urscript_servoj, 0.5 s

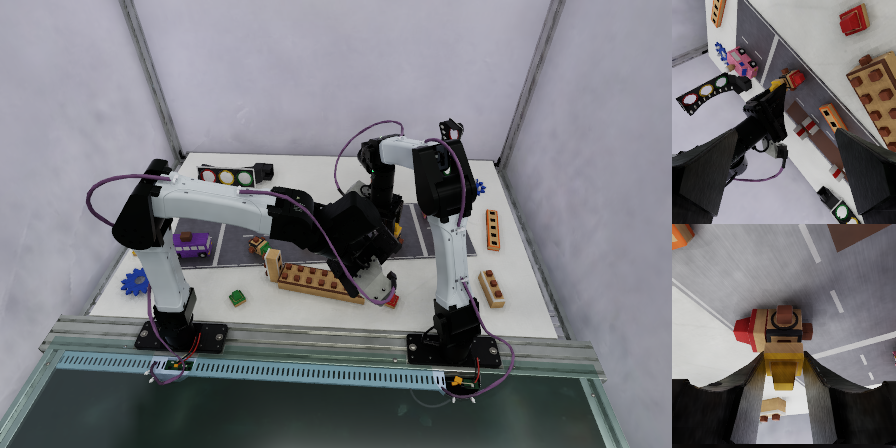R joints 24 117 92 -66 0 -41, 332 -181 58, -2 -1 -100, 91 -41 -1, 31. L joints -88 94 81 -36 -19 70, 107 -119 209, 36 -61 -71, -35 61 -71, 88. Camera -459 -83 819, 72 5 -69, 6 -100 -1
servoj([0.4231, 2.0349, 1.6049, -1.1583, 0.0009, -0.7152]) # right
rq_move(165) # right
servoj([-1.5295, 1.6430, 1.4195, -0.6246, -0.3385, 1.2200]) # left
rq_move(0) # left

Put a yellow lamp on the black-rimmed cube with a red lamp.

servoj([0.4188, 2.0677, 1.5631, -1.1035, -0.0244, -0.7203]) # right
rq_move(255) # right
